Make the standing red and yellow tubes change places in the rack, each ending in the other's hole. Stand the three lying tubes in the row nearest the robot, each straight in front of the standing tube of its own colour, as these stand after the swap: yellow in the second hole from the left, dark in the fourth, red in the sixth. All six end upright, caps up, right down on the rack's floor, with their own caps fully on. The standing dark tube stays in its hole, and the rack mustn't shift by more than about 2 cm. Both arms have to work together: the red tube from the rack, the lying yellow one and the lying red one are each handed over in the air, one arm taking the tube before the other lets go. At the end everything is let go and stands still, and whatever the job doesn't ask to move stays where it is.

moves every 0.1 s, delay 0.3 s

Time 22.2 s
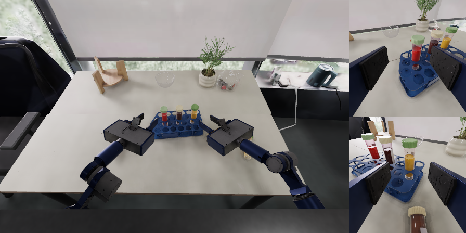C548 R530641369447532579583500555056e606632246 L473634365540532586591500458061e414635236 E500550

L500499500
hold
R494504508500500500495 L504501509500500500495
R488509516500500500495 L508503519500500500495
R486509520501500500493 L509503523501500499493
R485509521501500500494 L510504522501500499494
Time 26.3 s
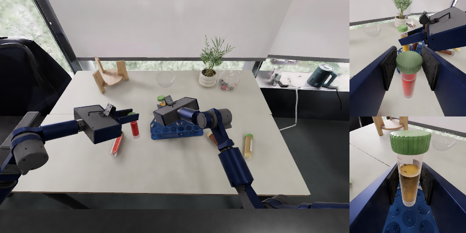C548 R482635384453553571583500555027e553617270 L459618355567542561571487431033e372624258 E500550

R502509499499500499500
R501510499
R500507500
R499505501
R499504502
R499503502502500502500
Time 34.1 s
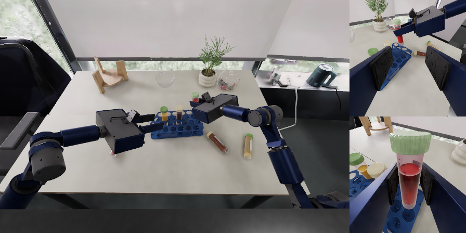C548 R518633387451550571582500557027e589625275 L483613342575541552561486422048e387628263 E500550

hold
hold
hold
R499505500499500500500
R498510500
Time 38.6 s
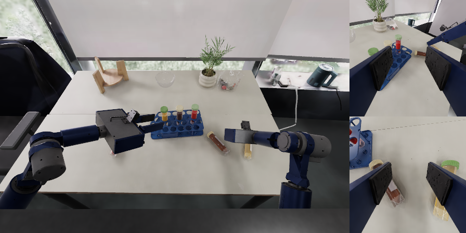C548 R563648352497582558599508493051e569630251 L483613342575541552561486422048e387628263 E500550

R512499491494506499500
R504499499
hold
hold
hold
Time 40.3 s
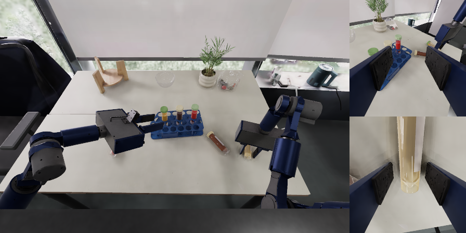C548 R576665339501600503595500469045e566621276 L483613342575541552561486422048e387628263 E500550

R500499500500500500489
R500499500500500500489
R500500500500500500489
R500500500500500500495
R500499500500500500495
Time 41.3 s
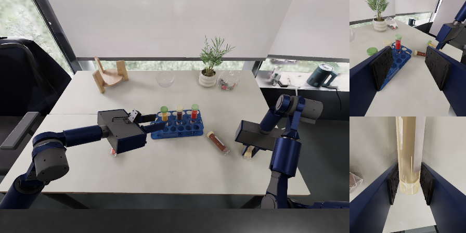C548 R576662339501600502595500469027e566621276 L485614343574541553563485424048e390629263 E500550

R456479509522486508500 L519506505496496500500
R448487507524484510500 L518506505496497500500
R447490508525484511500 L517506505497497500500
R447491507526484511500e486514443 L509502503e518501496
R448491507526485510500e494513441 L503499500e511501495
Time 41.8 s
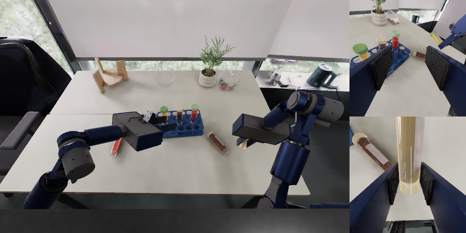C548 R566648342493597521597512481027e563620274 L493618345571545554567479429048e401630265 E500550

R447490506525485510500
R447490506525484510500
R448491506525484510500
R448492505525484510500
R450492505525485510500
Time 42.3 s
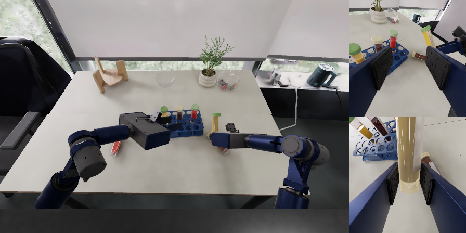C548 R537642346463573557593531521027e559628245 L498619346570547555569478431048e408630264 E500550

R451492505524485510500
R462493505518488508500 Le507501496
R473495504513492506500 Le507501495
R487496502507496503500
R497500500
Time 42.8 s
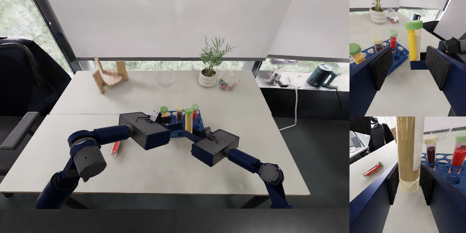C548 R509636349433533567575526561027e575633230 L498619346570547555569478431048e408630264 E500550

hold
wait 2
L506504507
L512508514501500499500
L514508513
L513508511
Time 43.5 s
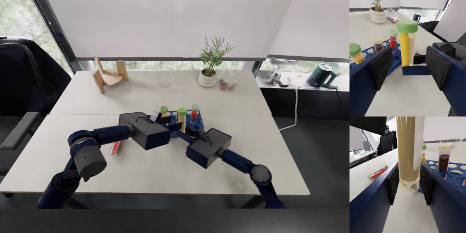C548 R502636350427522565568522569027e581634233 L498620347569547555569478431048e410631263 E500550

L513507510500500499495
L512506509500500499495
L507503505500500500489
L502500502500500500489
L500499500500500500489
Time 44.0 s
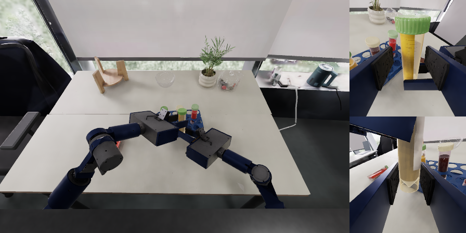C548 R502636350427522565568522569027e581634233 L505624353570546555569477432045e413630265 E500550

L500499500500500500489
L500500500500500500489
L500500500500500500489
L500499500500500500489
L500499500500500500495
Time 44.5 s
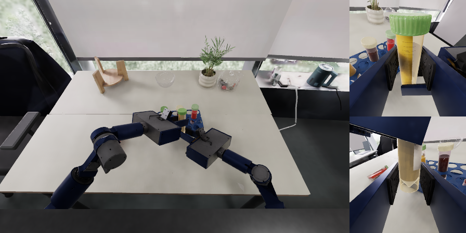C548 R502636350427522565568522569027e581634233 L506625354570545555569477431028e414630265 E500550

R500499500500500500521 L500499500500500500495
R500499500500500500521 L500500500500500500495
R500500500500500500508 L500500500500500500505
hold
hold
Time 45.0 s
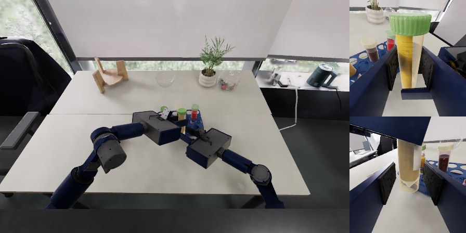C548 R502636350427522565568522569039e581634233 L506625354570546555569477431027e414630265 E500550

hold
R510496491
R521493481
R531501485492501491500 L491502503501494503500
R538509493484501482500 L483505506503488506500
R541512506480502475500 L473510510504481510500
R538514512478502473500 L464512513506475514500
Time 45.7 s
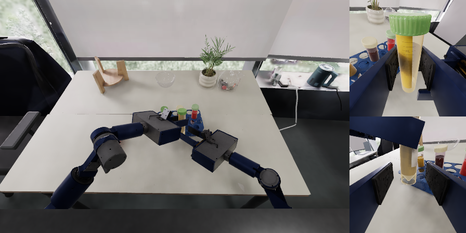C548 R508634346428525564569523569047e584634232 L505625355568546557570478433027e415630264 E500550

R537512515478501473505 L469512521505479511500e530499478
R536513514477501472505 L478511528503486507500e522496493
R535512514478502473500 L488508524501493503500
R534511514478501473500 L496506516
R527508510482501479500 L499507508
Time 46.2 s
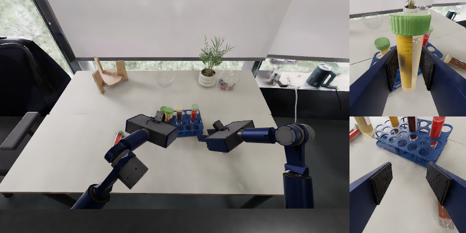C548 R528643349453576545579514559051e581630260 L491631362536551578591497459027e426631254 E500550

R520504508487501485500 L500508502
R510503504494500492500 L500505500
R502499502
hold
hold
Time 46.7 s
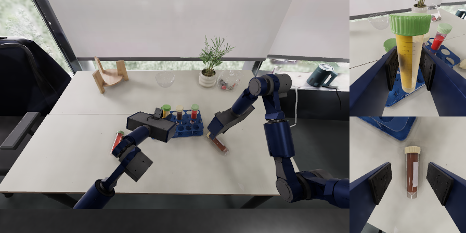C548 R543649354488598518584500555052e578614289 L489634369532550580593499463027e428631255 E500550

hold
R501506500493500496500 L499505500
R502512500486500492500 L499511501501500500500
R501516500482499489500 L499511500
R501519500480499487500 L500508500
R501518500488499491496 L501505502
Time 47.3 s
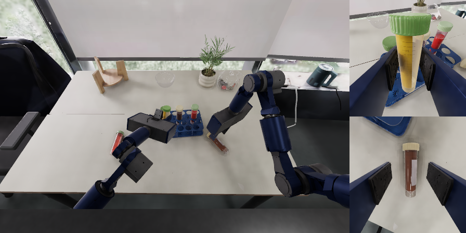C548 R543651354493599510584501555052e576611292 L489636369533550580593499463027e427631255 E500550

R499517501496499496500 L501504503
R500518500498500499489 L500503502502500499500
R500518500499500500489 L500503500505500498500
R500510500500500500489 L499505496507501497500
R500502499500500500489 L498507494509501497500
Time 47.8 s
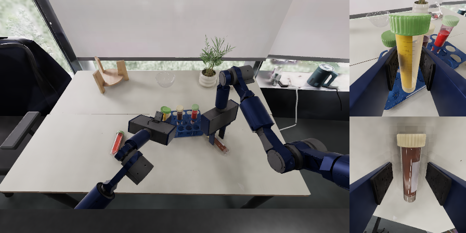C548 R544660354508599489583500556049e569598301 L489639370532549581593500463027e426631253 E500550

R500500500500500500489 L498504496505500498500
R500500500500500500489 L499502498
R500499500500500500489
R500499500500500500489
R500499500500500500495
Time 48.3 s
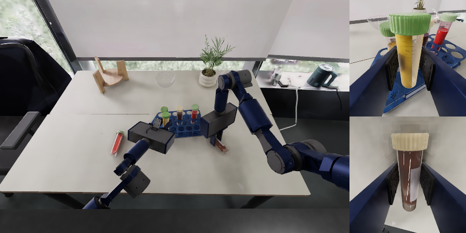C548 R544665354508599488583500555027e569598301 L488643368535539585593499462027e422634245 E500550

R500485500500500500495 L500504498504500499500
R500471500500500500495 L499510497507500498500
R497457502503500502505 L499513495507500498500
R494450502506500503500 L499511496506500498500
R482460505517501510500 L500508498503500499500
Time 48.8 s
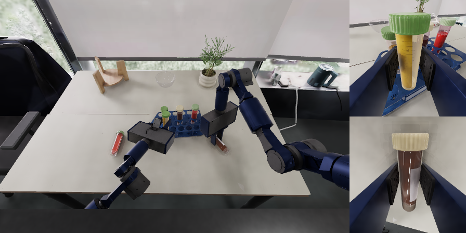C548 R544663354508599487583500555027e569598301 L488642368535536586593499463027e422634244 E500550

R471472508528502517500 L500506499
R468483506530502519500 L500503500501500500520
R468486507531501519500 L500500500501500500520
R468487506531501519500 L500500500500500500508
R468487505530502519500
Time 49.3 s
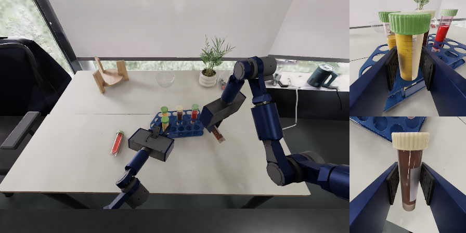C548 R534641357489598518584499554027e571607293 L488648367536528589593500463033e424634235 E500550

R467487506530502519500 L495496488
R467487506531502518500 L490492476
R465492513524501515500 L474496471492498502500
R463498519517501511500 L460498471484495504500
R472502520509501505500 L450501476476493505500
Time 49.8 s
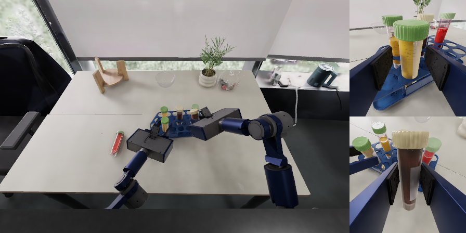C548 R516633362460562568586499551027e575628264 L486646364536527589593500463046e423634234 E500550

R480506516 L444503481472492506500
R491506510 L441502484471491507506
R497507503 L442502484471491506506
R500505500 L443500485472491506500
L444499486473491506500
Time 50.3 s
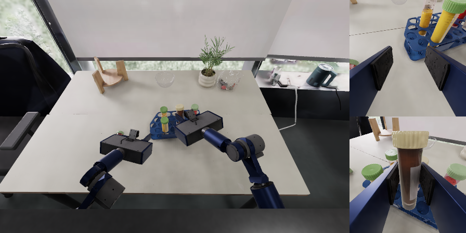C548 R502633370454541579586500550027e574631253 L461647351521562575597497475048e415635238 E500550

L457498489479493505500e512484544
L469498493485495503500
L485499496492498501500
L496498500
hold
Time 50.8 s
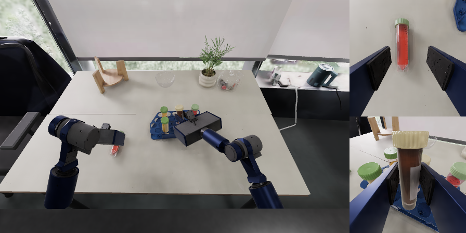C548 R502635370455541579587500550027e574631253 L434648343504591541600500492052e422629262 E500550

hold
hold
R500504500499500500500 L501507499492500501500
R500508500498500500500 L501514499484500502500
R500507501 L501517500479500502500
R500507501 L500519499477500502500
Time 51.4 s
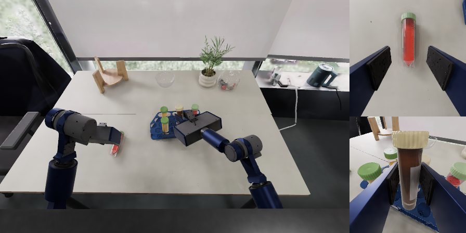C548 R502635370455541579587499550027e574631253 L431649342503594535600500493052e423627267 E500550

R499506501 L500518500485500501496
R498504502 L501518501494500500500
R499503502502500501500 L500519500498500500489
R500504501504500502500 L500518500500500500489
R501505497507500504500 L500511500500500500489
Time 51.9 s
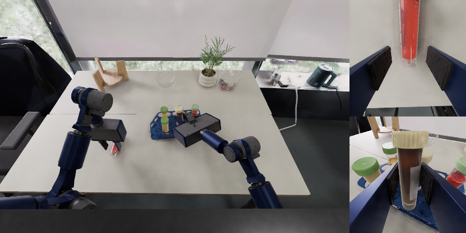C548 R501638370454542579587500550027e575631253 L431658342500600505600501493050e425619279 E500550

R503505494509500505500 L500503499500500500489
R503505495505500503500 L500500500500500500489
R501502498 L500499500500500500489
L500499500500500500489
L500500500500500500489
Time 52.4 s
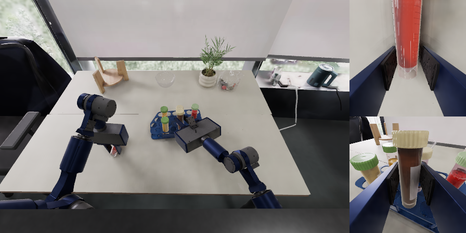C548 R502641370453531582587500550027e580632249 L431665342500600503600500492031e424621277 E500550

L500499500500500500495
L500499500500500500495
R501505499503500501500 L500489500500500500495
R502511498506500503500 L500478500500500500505
R502514497506499504500 L503471501502501499500
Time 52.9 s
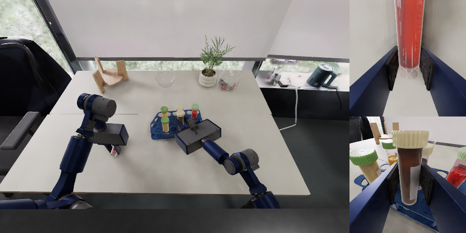C548 R502642370453531582587500550027e581633248 L431665342500600503600500493027e425621278 E500550

R501512496506499503500 L507468502503501498500
R501510498503500501500 L518471503507503495500
R501507500 L527475503512505492500
R500503500500500501520 L537482503516507489500
R500500500500500501520 L544487504519508487500
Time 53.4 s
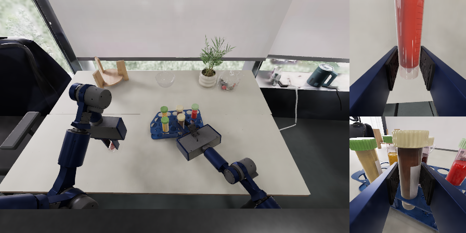C548 R503647368451520585586499551027e587633247 L434653342503600507600498491027e427619279 E500550

R500500500500500500508 L547491504520508486500
L547492504520508486500
R507497487 L547492503520508486500
R514493475 L548492503521508486500
R514478468493495500500 L547492503521508486500
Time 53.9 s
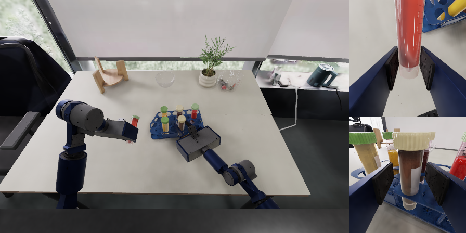C548 R503648368450520585586500551046e588633246 L455644345527589537595482474027e431625266 E500550

R511462467486489499500 L547492502520508486500
R506447471482484499500 L547492502520508487500
R502443474479482499500 L547492502520509487500
R500451482483486499505 L544492502519508487500
R500464487488490499505 L540493502518507487500
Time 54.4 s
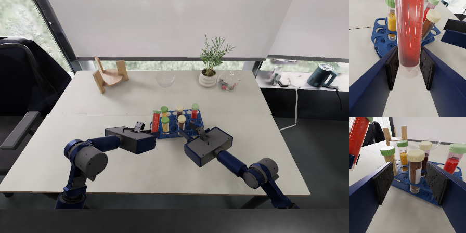C548 R508639356444528578582506557046e598633243 L478639348551562560585474454027e428632244 E500550

R500482493494495500500 L532494502514506490500
R501494499 L525495502511504493500
L513496501506502496500
L503499500
hold
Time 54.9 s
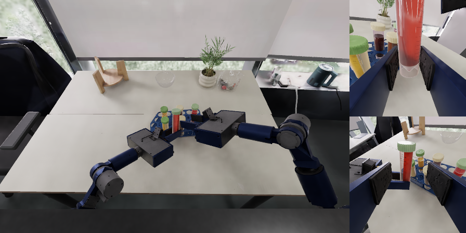C548 R508618347430546554568522570051e605626268 L501636350570525566571476434027e419635234 E500550

hold
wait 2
R492504506501500499495
R485508511501500499495
R484508511
R486508510
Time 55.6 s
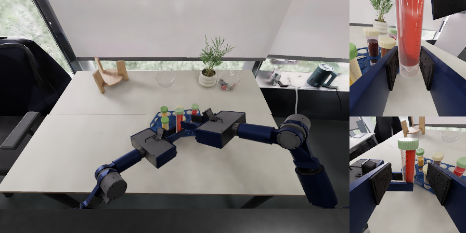C548 R508619348430547554568522569050e604626268 L504635350572521566569477432027e418635235 E500550

R487508509501500500495
R487507509501500500495
R493503505500500500489
R498499502500500500489
R500499501500500500489
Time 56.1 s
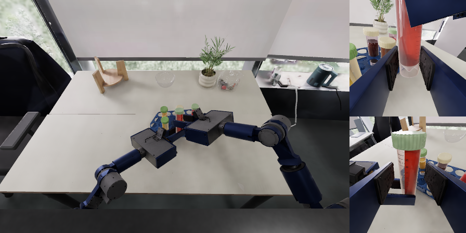C548 R500624353430547554569521570044e598627269 L504635350572521566569477432027e418635235 E500550

R500499500500499500489
R500499500500500500489
R500500500500500500489
R500500500500500500495
R500499500500500500495
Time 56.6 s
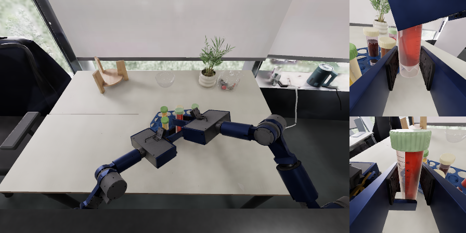C548 R499624354430547554568521570027e597627270 L504635350572521566569477432027e418635235 E500550

R500499500500500500495
R500500500500500500505 L500499500500500500521
L500499500500500500521
L500499500500500500509
hold
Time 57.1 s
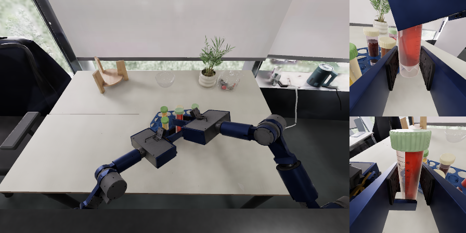C548 R499624354430547554568521570027e597627270 L504635350572521566569477432033e417635235 E500550

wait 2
L489497491
L479493481
R511502505502503497500 L470492472
R523505510503505494500 L464491467
R537510517505509491500 L469494470
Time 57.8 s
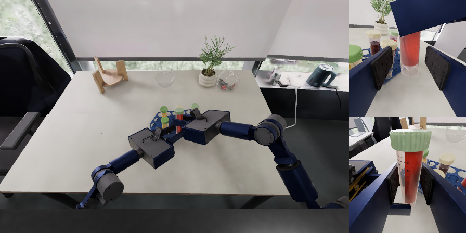C548 R499624354430547554568521570027e597627269 L500633348572520566569477432047e415635232 E500550

R548513522507512489500 L475495476
R538513528506510491500 L487497487
R524512532505507494500 L497500496
R509510526502503497500
R499508518
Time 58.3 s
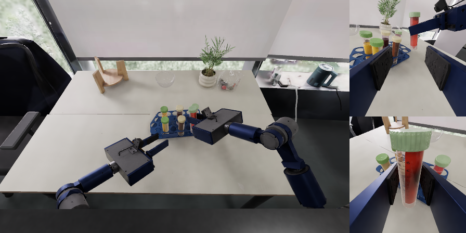C548 R515629362445550567579505561027e600628267 L486629334572521566570477432047e403634219 E500550

R497507509
R499509502
R500505500
hold
hold
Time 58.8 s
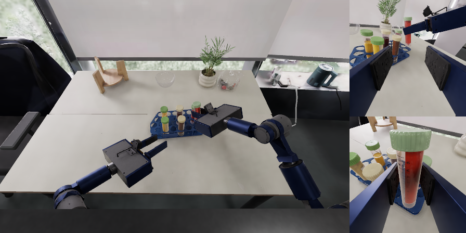C548 R519634373451550571582500557027e599627269 L485630334572521566570477432047e402634218 E500550

hold
R500505500
R499511501
R500511501
R500508500
R499505501
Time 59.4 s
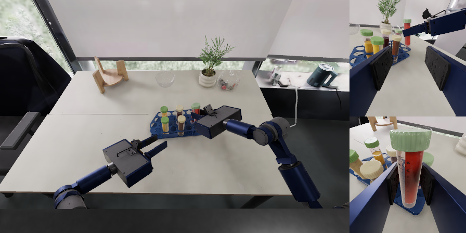C548 R519636373451550571582500557027e600627268 L485630334572521566570477432047e402634218 E500550

R498505502
R499504502502500501500
R500504500504500503500
R502505497506500504500
R504505495508500505500
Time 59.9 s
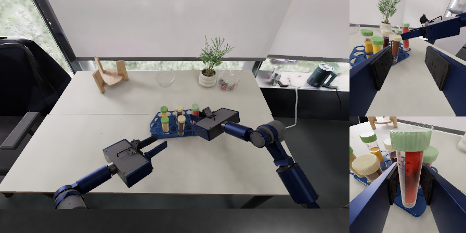C548 R518639374450549572582500557027e600628266 L485630334572521566570477432047e402634218 E500550

R503504496505500503500
R501502498
hold
hold
hold
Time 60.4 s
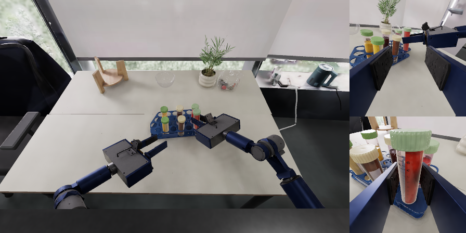C548 R519643372448540575582500557027e604630259 L485630334572521566570477432047e402634218 E500550

R501505499503500503500
R502510497506500505500
R503514496505501504500
R503512497505501504500
R501509498503500502500
R501508499
